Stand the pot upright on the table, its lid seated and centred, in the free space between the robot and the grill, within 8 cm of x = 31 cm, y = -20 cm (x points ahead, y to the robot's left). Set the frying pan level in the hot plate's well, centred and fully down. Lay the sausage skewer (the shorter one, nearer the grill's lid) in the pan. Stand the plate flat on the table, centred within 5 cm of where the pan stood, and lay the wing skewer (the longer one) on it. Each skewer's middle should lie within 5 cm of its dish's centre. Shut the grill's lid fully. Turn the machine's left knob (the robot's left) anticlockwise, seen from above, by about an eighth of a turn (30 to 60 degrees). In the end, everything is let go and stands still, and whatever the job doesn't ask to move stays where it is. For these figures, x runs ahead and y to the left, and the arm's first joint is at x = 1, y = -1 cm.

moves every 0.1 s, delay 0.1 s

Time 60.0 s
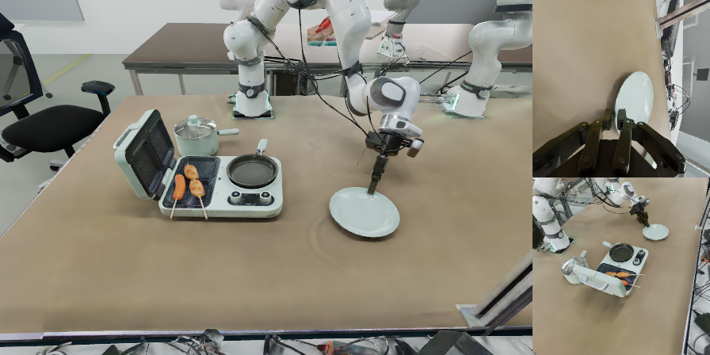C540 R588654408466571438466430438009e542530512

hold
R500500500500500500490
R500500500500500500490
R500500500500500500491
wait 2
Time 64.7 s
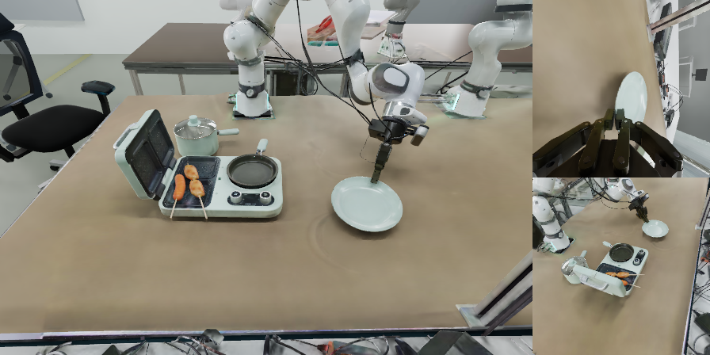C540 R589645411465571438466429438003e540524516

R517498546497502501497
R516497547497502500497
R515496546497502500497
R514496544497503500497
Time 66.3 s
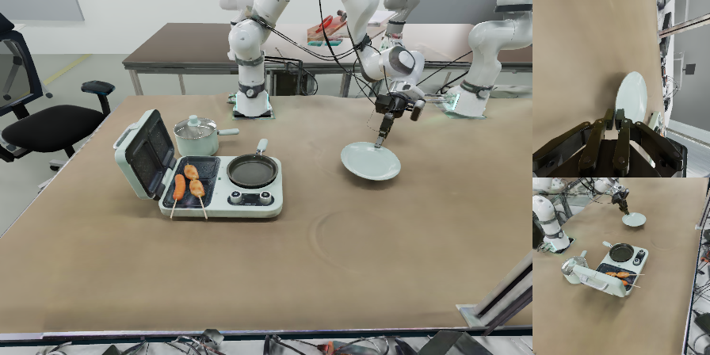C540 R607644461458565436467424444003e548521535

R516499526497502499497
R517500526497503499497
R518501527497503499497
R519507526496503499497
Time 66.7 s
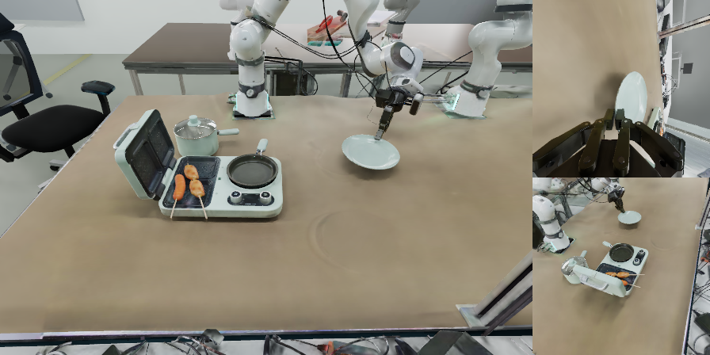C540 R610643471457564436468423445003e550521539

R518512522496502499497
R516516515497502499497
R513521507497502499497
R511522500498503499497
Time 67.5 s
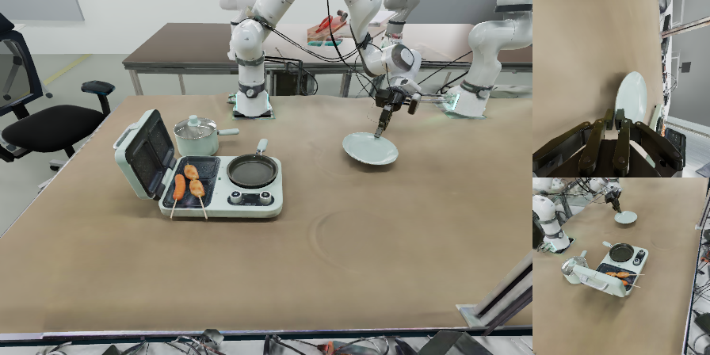C540 R613648481456562435468422447003e554525542

R509518496498502498497
R510516496498502498497
R510513496498501498497
R510511496498501498497
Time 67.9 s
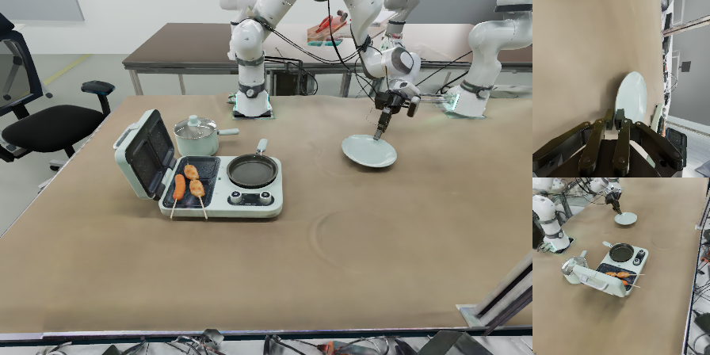C540 R613650481456562435468422447003e555527542

R510509496498501498497
R510509496498501498497
R510509496498501498497
R510509496498501498497
R510509496498501498497
R510509496498501498497
R508508496
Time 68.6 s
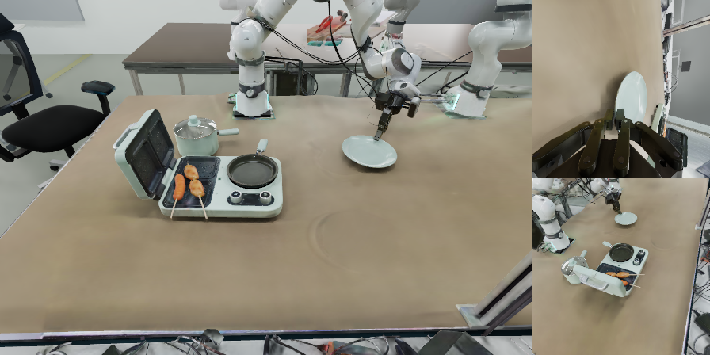C540 R614651481456562435467422447003e555528542

R506507497
R504503497
R502500498
R501498498
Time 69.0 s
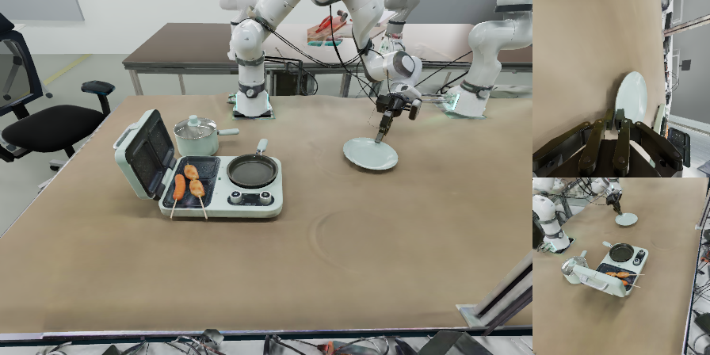C540 R615653480456562435466422448003e557530541

R501498498
R501498498
R501498498
R500499498
R500499498
R500499498
R500499498
R500499498
R500499498499499500514
R500499498499499500512
R500499498499499500512
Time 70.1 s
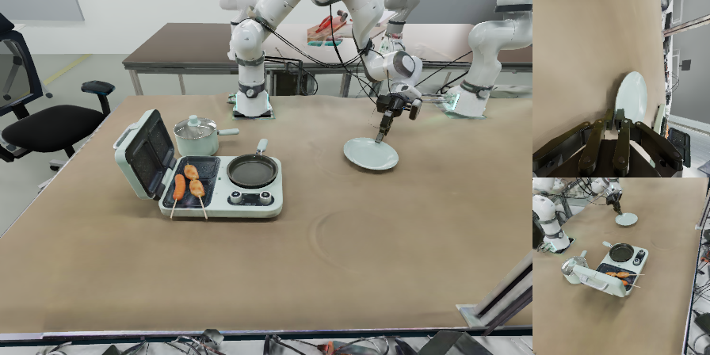C540 R616653480456562435466422448007e557530541

R500499498
R500499498
R500499498
hold
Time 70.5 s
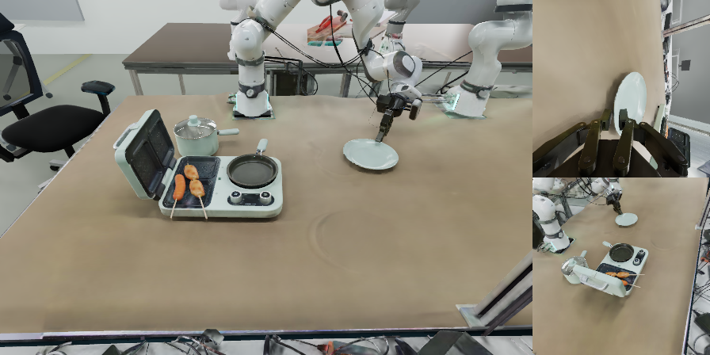C540 R616653480456562435466421449015e557530542

hold
hold
hold
hold
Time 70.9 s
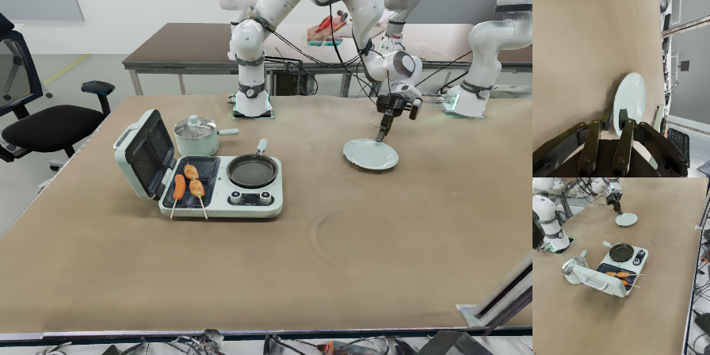C540 R616653480456561434466421449015e557530542

R505492509
R510483517
R511469520501501499500
R510457520502503498500
R499450514505505496500
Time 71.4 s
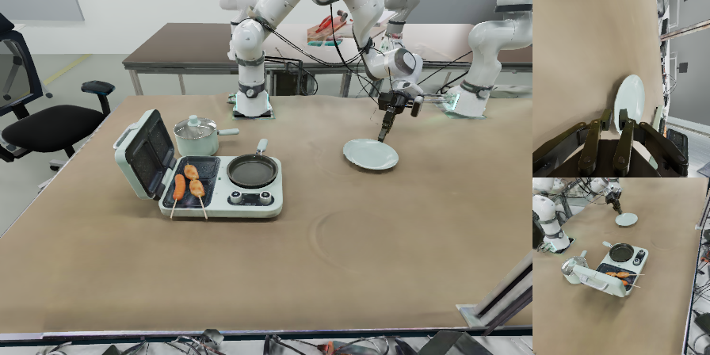C540 R619649482458561433466420450015e556529543

R488448508508506495500
R471457500510506495500
R456468495511506496500
R457482497511505497500
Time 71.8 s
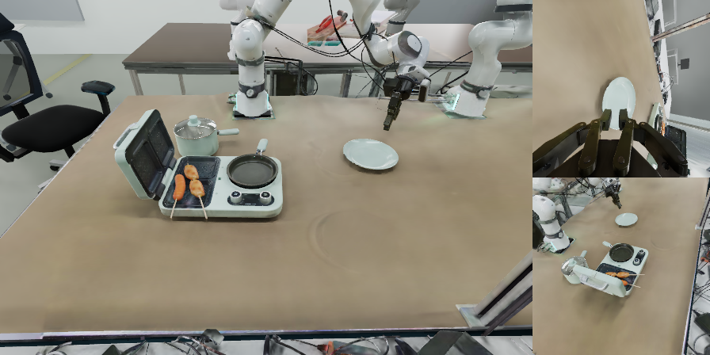C540 R619635482458563435459423451015e551521544

R454492497511504496500
R453497498511503496500
R450498497510503495500
R458497500509502496500
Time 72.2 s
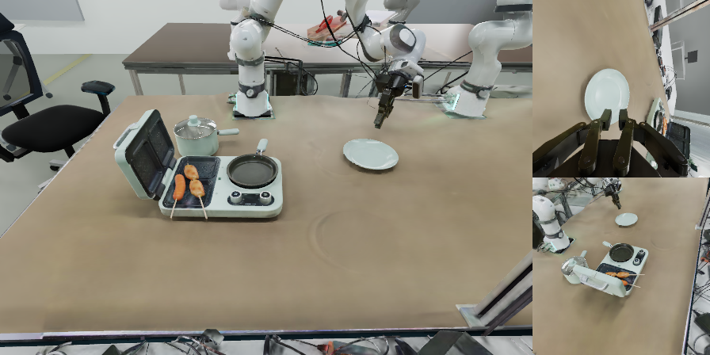C540 R607632477458568440455427449015e542513542

R457495498509503495500
R456494497509503495500
R452493494509503494500
R459494497508503495500
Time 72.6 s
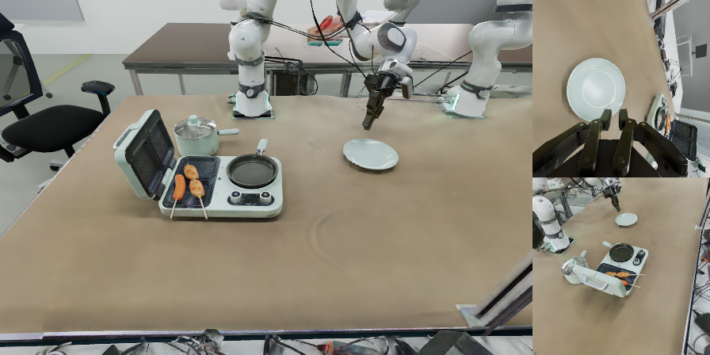C540 R596632473459572444451431447015e534507540

R458493496509503495500
R457492496509503495500
R454492494509503494500
R462493497508502495500
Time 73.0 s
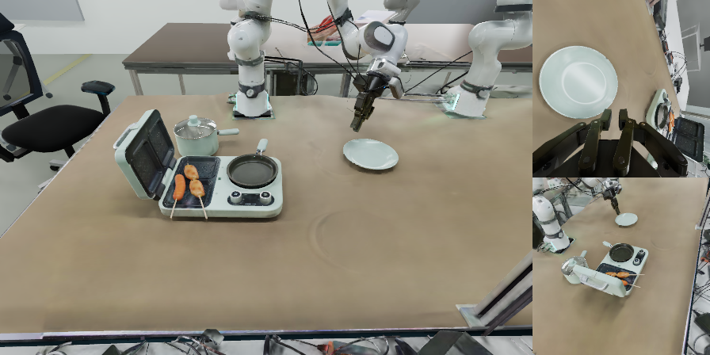C540 R584631469460576448446435446015e526502540

R460492497508502494500
R459492496508502494500
R456492494508502493500
R463492496508502494500
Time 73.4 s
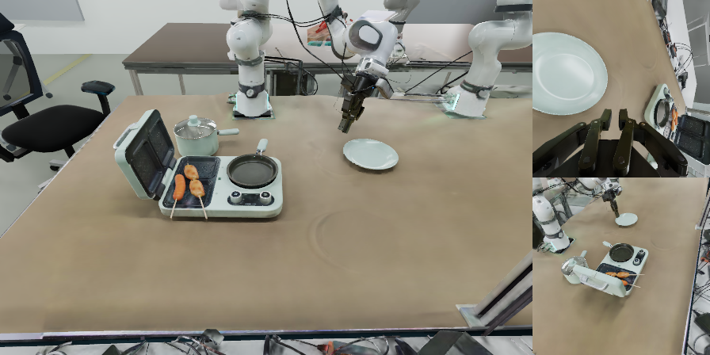C540 R572631465462579453442440446015e518498540

R462491495507502494500
R461490495507502494500
R458491493508502493500
R465491495507502494500
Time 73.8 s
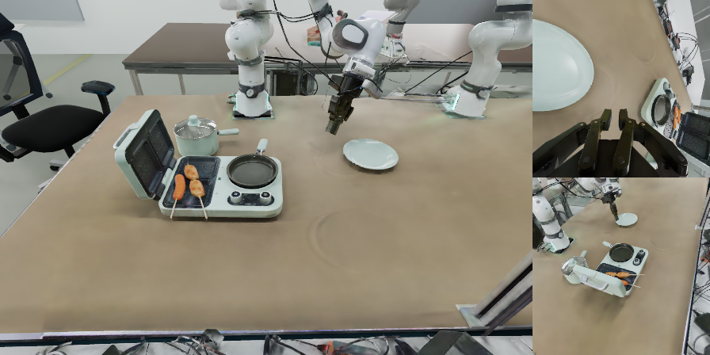C540 R561630461464583457438444445015e510495541

R464491495507502494500
R463491495507502493500
R460491494507502492500
R467491496506502493500
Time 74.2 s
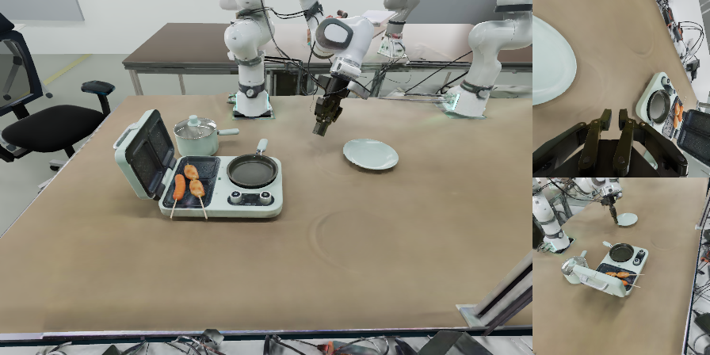C540 R549629456466586462434449445015e503494542

R465491495506502493500
R464491495506502493500
R461491493506502492500
R468491495506502493500
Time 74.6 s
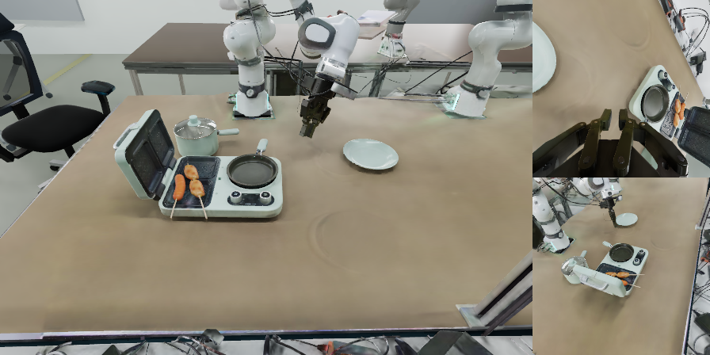C540 R538629452468588466431454445015e497493543

R467491494506502492534
R466491494506502492534
R462491491505502492533
R469491494504502493523
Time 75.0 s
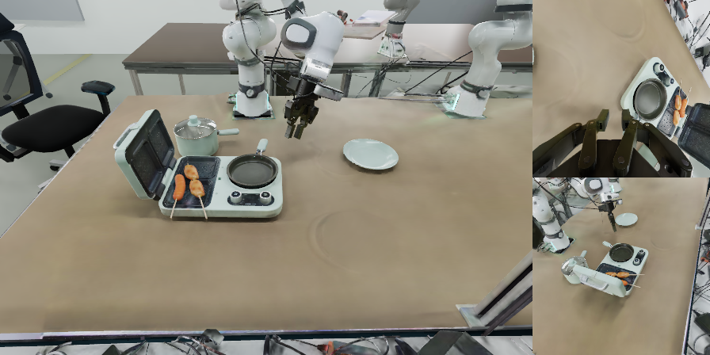C540 R526628449471591471427459445030e492492544

R468491493504502492514
R467491493505502492500
R463491491505502491500
R470491492504502492500
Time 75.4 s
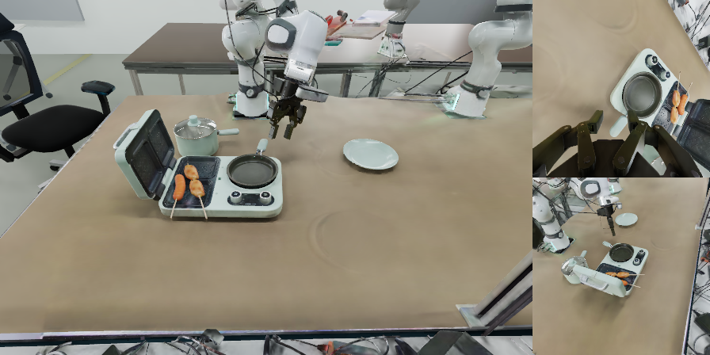C540 R514628445474593476424464446049e488492545

R469491491504502492500
R468491490504502492500
R464490487504502492500
R471489487502502493500
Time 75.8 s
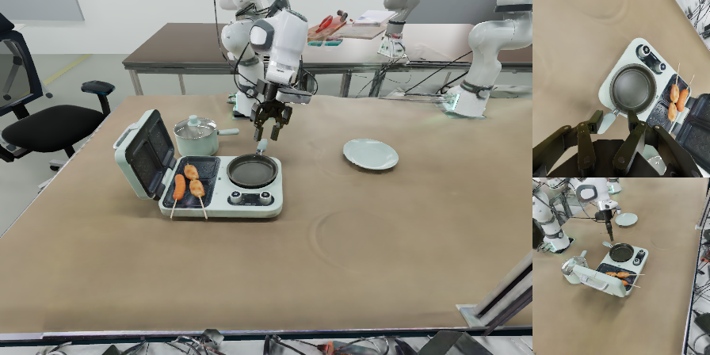C540 R503628443477596481421471447049e486492545

R469489485502502493500
R468490484503502493500
R463491481503502492500
R468492482502502494500
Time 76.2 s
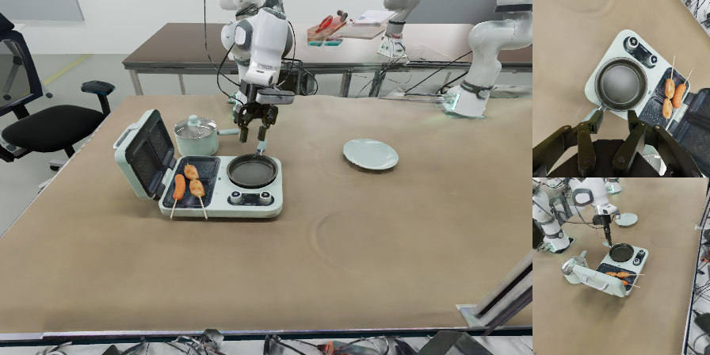C540 R492627440482597485418477448049e484492545

R465493481503502495500
R464496480503502495500
R459497477504502495500
R465498480504502497500
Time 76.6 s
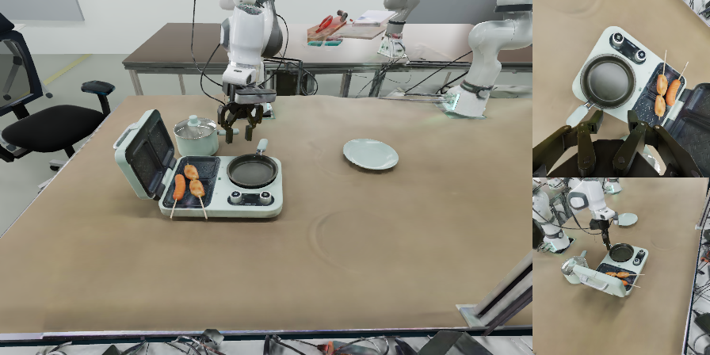C540 R482626436488598487415483450049e482493543

R462498479504502497500
R462497479505502497500
R457497477505502496500
R464497479504502497500
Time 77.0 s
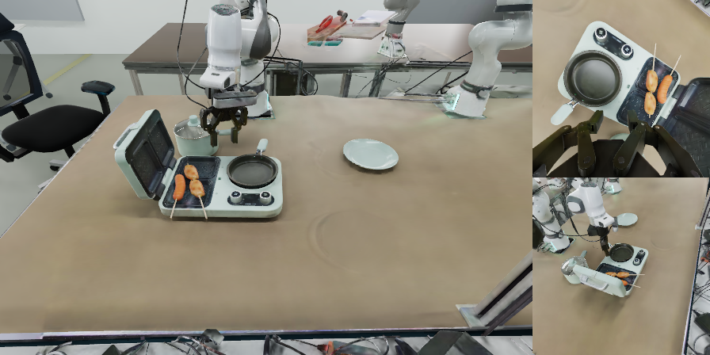C540 R471626433492599491413488452049e485493538

R462497478504502497500
R462498478504502496500
R459497477505502495500
R465497480504501496500
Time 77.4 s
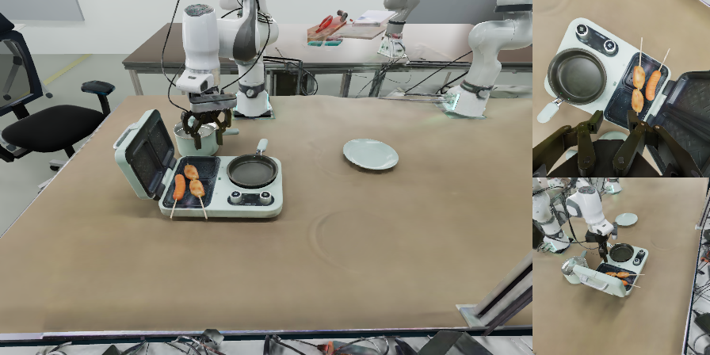C540 R459625429495600495411493455049e488495532

R469502480504501496500e505513467
R476506482503501496500e503514468
R481508483503501495500
R488506485502500496500
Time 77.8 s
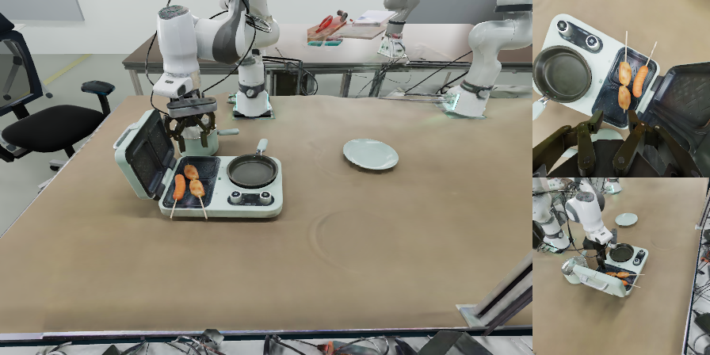C540 R449626426497600499410497457049e489498524

R494508486501499496500
R499509487500499497500
R502510489499499496500
R502510490499499497500
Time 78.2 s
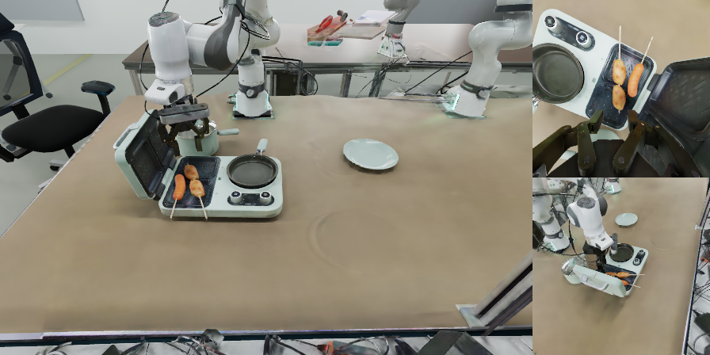C540 R446629425497600501409498458049e490500519

R500510489499499497500
R499509488498498497500
R499509486497498497500
R498508486497498497500
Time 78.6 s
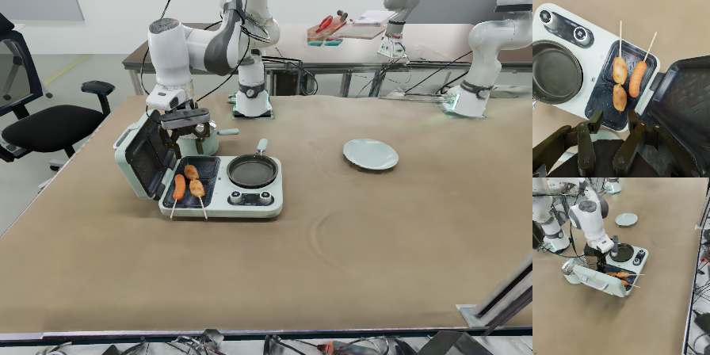C540 R446632425498600503409499458049e490502517

R499505487497499497500
R500503487498499498500
R501501487497499498500
R501500487497499497500
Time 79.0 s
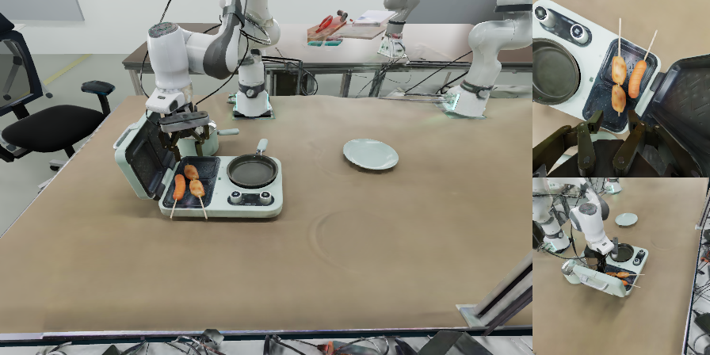C540 R445633425498600503409499458049e491502516

R501500488497499497500
R501500488497499497500
R501500488497499497500
R501500488497499497500
R501500488498499497500
R501500488498499498500
R501500488498499498500
R501500489498499497500
R501500489498499497500
R501500489498499497500
R502500489498499497500
R502510489498500497500
R501518491
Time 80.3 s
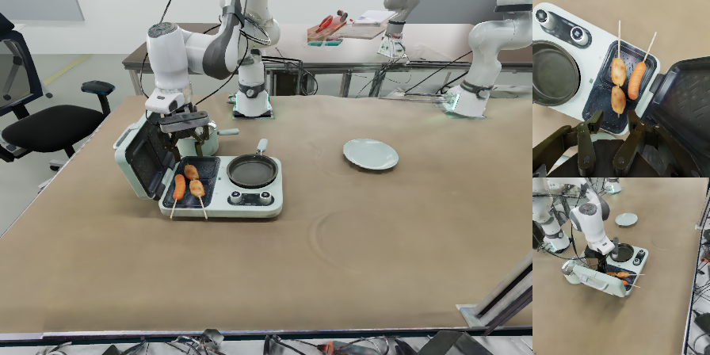C540 R445633424499600502409500458049e491503515

R500523493498501499500
R499520493
R499518494
R500515494498500499500
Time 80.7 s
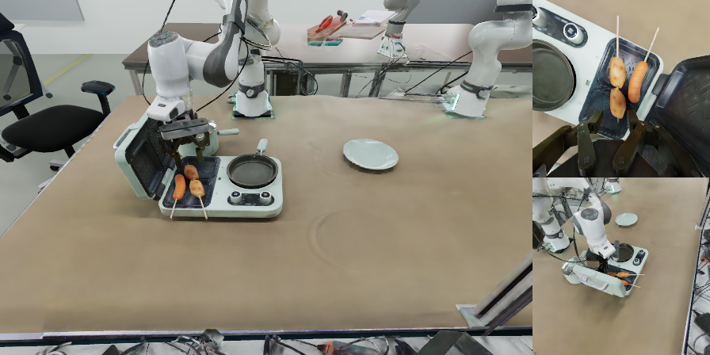C540 R445639424499600502409500460049e491505512

R501513494
R500511495498501498500
R500508495
R500508495
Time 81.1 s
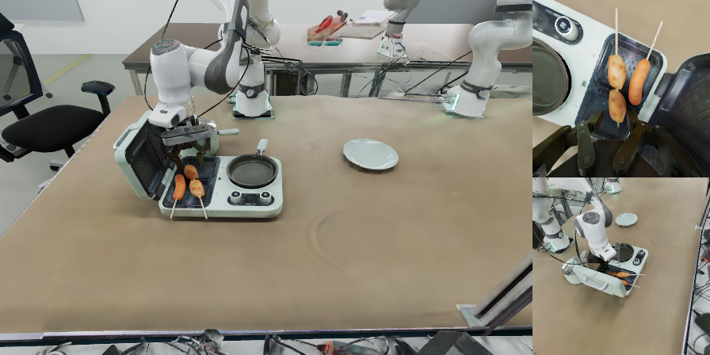C540 R445643424499600502408500461049e492507510

R500508494
R501509493
R501508494
R501505494
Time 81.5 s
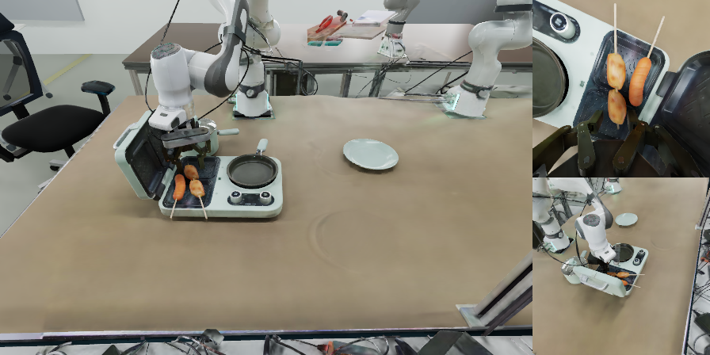C540 R445645424499600502408500461049e492507509

R500503494
R500501493
R500500493498499498500
R500500493498499498500
R501500493
R501500493
R501500493
R501500493
R501500493
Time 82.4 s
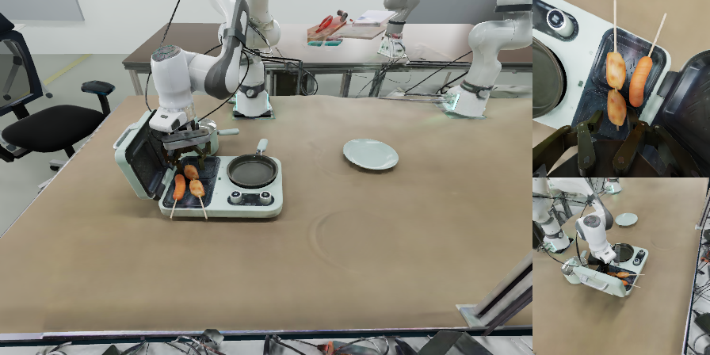C540 R445646424499600502408500461049e492508508

R500500494
R500501496
R500501498
hold
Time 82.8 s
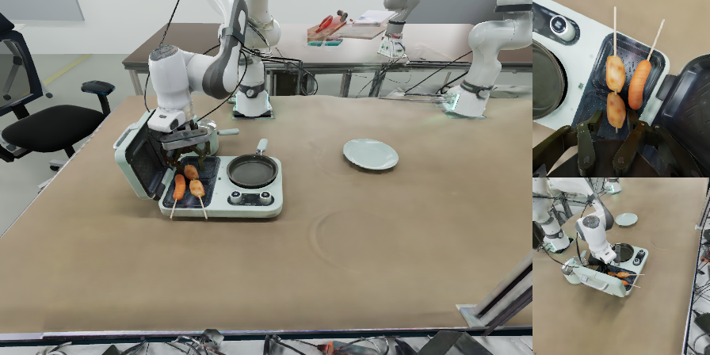C540 R445646422501600501408501460049e491508508

R500501500500500501460
R500500500500500501460
R500500500499500500460
R503500504500500500463
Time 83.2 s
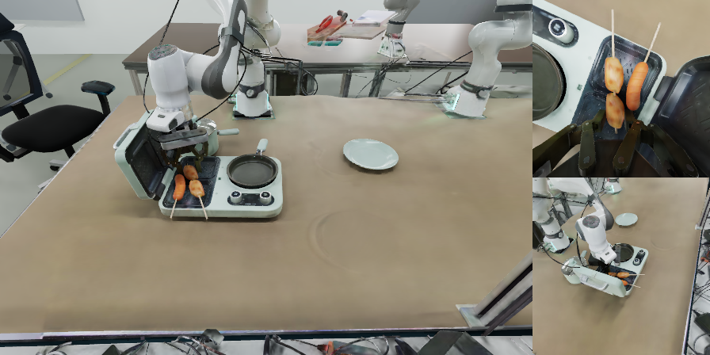C540 R445645421500600500408500461037e491508507

R503500505501500500463
R503500505501500500463
R503500505
R503500505
R503500505
R503500505
R503488505
R503476505
R503460505
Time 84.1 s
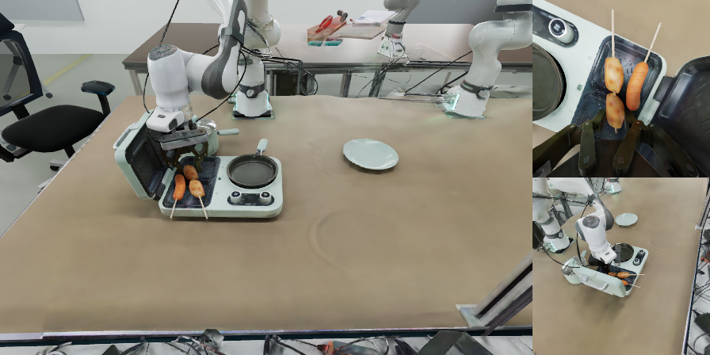C540 R445645421500600500408500460037e491508508

R501446504
R500452504
R500464504
R499479506
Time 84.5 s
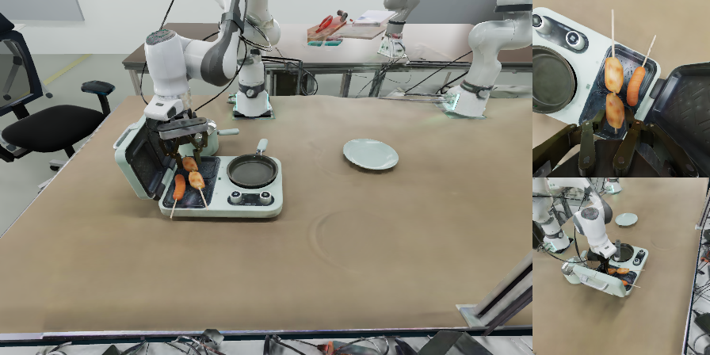C540 R446635421501600500409501459037e491505512

R498489507
R498493507
R498494507
R498493506
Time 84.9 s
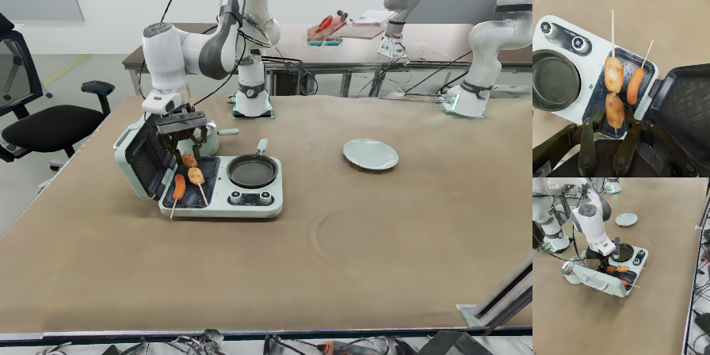C540 R446633421501600500409501459037e490504514

R498493505
R499493505
R498493505
R499493505
R499493504
R499493504
R499493504
R499493504
R499493504
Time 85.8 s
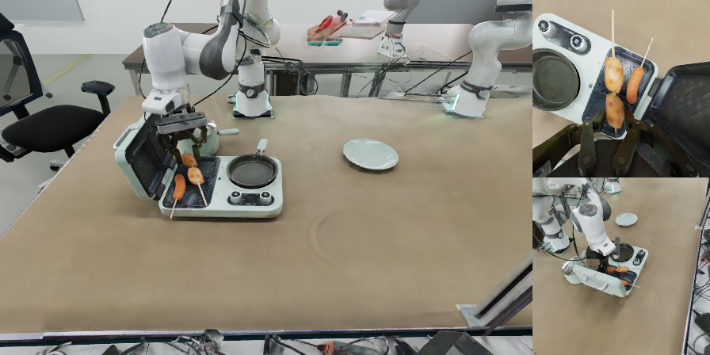C540 R445633421501600500408501460037e490503514

R500494504
R501495503
R501497502
R501498502
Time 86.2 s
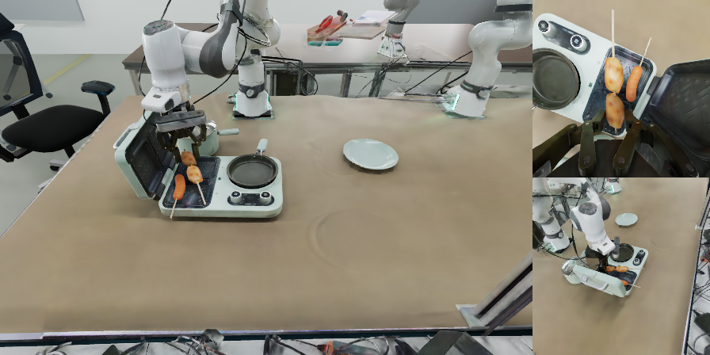C540 R445632422500600501408500460037e490503515

R501499502
R501500502
R501500502
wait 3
R512499505
R524499509
R536499513499499500490
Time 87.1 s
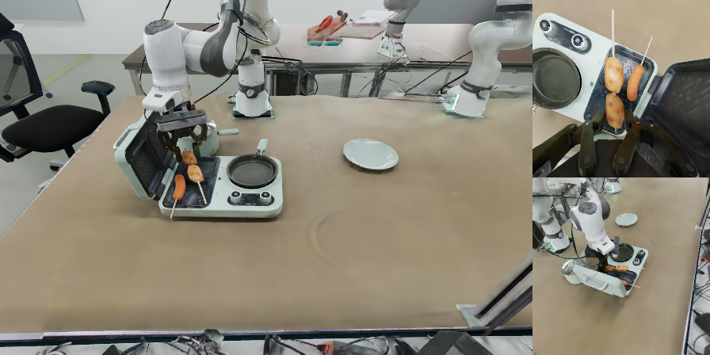C540 R446632423500600502408501461037e490502516

R544499515
R546499515497498500490
R546498516497498499490
R545498516497499499490
